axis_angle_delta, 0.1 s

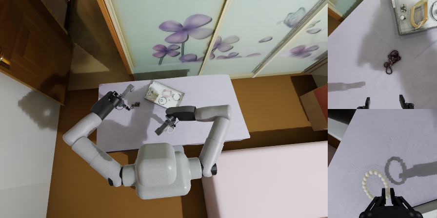R 319 -88 56, 0 0 -100, 83 56 0, 10. L 493 261 116, 15 2 -99, -65 -75 -11, 69. Camera 44 -22 1285, 32 -2 -95, -9 -100 -1

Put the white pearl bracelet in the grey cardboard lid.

right position: 2.5 -0.7 1.0; rotation: -0.01 0.01 -1.00 7.2; gripper: 0.0
left position: 0.0 0.0 0.0; gripper: 7.0
